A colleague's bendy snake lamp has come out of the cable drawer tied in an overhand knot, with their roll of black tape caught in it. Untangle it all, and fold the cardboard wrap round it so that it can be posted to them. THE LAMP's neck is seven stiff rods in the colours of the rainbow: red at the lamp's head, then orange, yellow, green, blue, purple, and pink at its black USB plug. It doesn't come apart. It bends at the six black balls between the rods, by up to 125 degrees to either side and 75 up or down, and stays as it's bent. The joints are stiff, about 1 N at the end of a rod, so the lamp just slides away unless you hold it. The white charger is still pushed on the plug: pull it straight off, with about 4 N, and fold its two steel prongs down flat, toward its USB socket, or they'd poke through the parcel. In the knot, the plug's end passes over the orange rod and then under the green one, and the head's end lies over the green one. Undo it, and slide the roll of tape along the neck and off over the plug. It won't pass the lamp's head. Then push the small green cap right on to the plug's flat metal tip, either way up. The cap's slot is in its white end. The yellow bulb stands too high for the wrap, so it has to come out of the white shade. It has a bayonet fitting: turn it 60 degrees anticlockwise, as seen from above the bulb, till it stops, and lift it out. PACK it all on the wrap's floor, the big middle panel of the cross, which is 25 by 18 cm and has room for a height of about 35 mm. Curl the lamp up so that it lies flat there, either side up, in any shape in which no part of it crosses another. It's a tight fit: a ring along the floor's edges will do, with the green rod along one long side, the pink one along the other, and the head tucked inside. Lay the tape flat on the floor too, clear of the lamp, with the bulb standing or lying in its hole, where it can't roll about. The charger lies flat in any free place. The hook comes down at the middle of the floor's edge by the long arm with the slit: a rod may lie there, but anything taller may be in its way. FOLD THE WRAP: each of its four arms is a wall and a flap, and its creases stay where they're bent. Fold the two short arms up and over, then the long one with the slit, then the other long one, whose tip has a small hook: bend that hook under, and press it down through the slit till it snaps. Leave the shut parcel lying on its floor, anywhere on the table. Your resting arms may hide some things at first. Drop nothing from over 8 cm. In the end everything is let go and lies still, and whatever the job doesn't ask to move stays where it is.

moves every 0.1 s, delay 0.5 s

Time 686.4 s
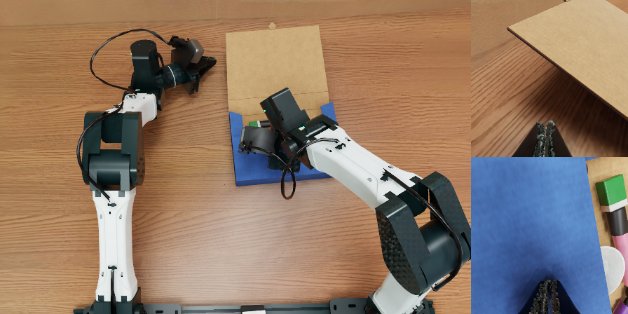C569 R523712330488595530513472595000 L484717394584522550552499414000

R503512493497500497500 L508488500504504499500
R503511493497500497500 L508488500504504499500
R504514491496500496500 L508488500504504499500
R505516489495500496500 L508488500505504499500
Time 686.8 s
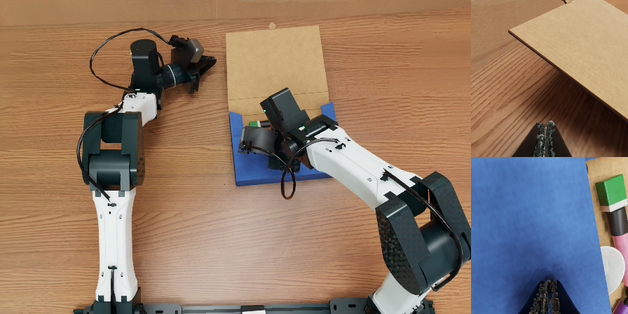C569 R523712330488595530513472595000 L484717394584522550552499414000

R505517488495500496500 L508488500505504499500
R505517488495500496500 L508488500504504500500
R505517488495500496500 L508489500504504500500
R505517488495500496500 L508489500504504499500
R505517489495500496500 L508487500504504499500
R506517489495500496500 L508488500504504499500
